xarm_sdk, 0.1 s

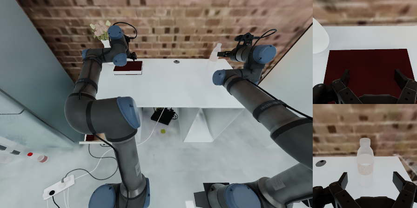R 750 -398 179, 91 0 -42, 0 -100 0, 88. L 850 290 78, 58 1 -82, 1 -100 -1, 87. Camera 3 74 529, 65 -1 -76, -1 -100 0
right.set_servo_cartesian([750.2, -397.5, 178.8, -179.8, -65.0, -0.4])
right.set_gripper_position(850)
left.set_servo_cartesian([849.9, 290.3, 77.9, -179.5, -35.1, 0.6])
left.set_gripper_position(845)

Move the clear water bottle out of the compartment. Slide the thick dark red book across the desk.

right.set_servo_cartesian([750.2, -397.5, 178.8, -179.8, -65.1, -0.4])
left.set_servo_cartesian([911.1, 280.4, 72.7, -180.0, -35.6, 1.0])
